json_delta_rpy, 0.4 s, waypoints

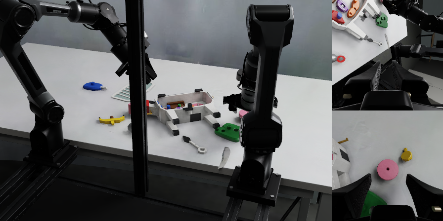R 314 -241 54, 64 6 -77, 10 -100 0, 75. L 146 38 214, -9 -74 -67, -26 -63 73, 23. Camera -943 -322 740, 84 24 -49, 27 -96 0

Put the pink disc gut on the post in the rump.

{"right": {"position": {"x": 28.5, "y": 6.1, "z": -32.3}, "rotation": {"roll": -0.1, "pitch": 0.1, "yaw": 1.7}}, "left": {"position": {"x": 0.1, "y": -0.2, "z": 0.2}, "grip": 0.24}}
